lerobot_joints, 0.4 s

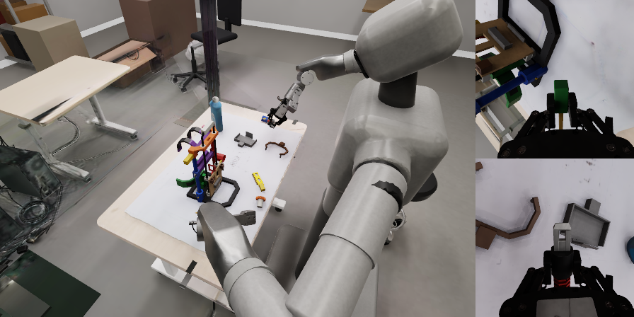R joints 71 85 -101 -87 8 -32 34, 392 -373 107, 34 53 -78, 84 20 51, 22. L joints -49 73 80 -108 33 -19 -21, 400 193 100, 39 -57 -73, -35 64 -69, 14. Camera 95 614 844, 32 -65 -69, -90 -44 0
{"right_j1.pos": 71.3, "right_j2.pos": 85.3, "right_j3.pos": -101.2, "right_j4.pos": -87.2, "right_j5.pos": 8.1, "right_j6.pos": -32.1, "right_j7.pos": 33.8, "right_grip.pos": 31, "left_j1.pos": -49.3, "left_j2.pos": 73.2, "left_j3.pos": 79.7, "left_j4.pos": -107.5, "left_j5.pos": 33.1, "left_j6.pos": -19.3, "left_j7.pos": -21.1, "left_grip.pos": 20}

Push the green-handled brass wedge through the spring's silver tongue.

{"right_j1.pos": 69.1, "right_j2.pos": 87.7, "right_j3.pos": -102.7, "right_j4.pos": -97.4, "right_j5.pos": 14.3, "right_j6.pos": -22.9, "right_j7.pos": 24.1, "right_grip.pos": 0, "left_j1.pos": -45.8, "left_j2.pos": 70.2, "left_j3.pos": 79.3, "left_j4.pos": -106.9, "left_j5.pos": 30.4, "left_j6.pos": -11.5, "left_j7.pos": -11.2, "left_grip.pos": 0}
